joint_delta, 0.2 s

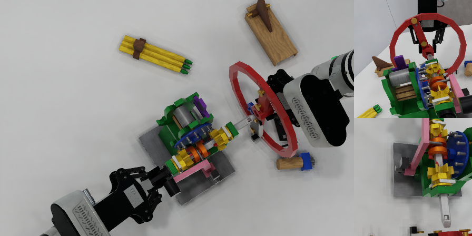R joints 64 77 -159 -63 -61 -43 82, 399 -111 107, 8 42 -90, 86 42 28, 26. L joints 15 -128 84 88 -73 -68 -249, 301 84 100, 50 -72 -48, -86 -43 -26, 16. Camera 165 64 935, 27 -3 -96, -11 -99 0

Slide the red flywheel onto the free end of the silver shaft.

R500502500492494501510474 L500500500500500500500484
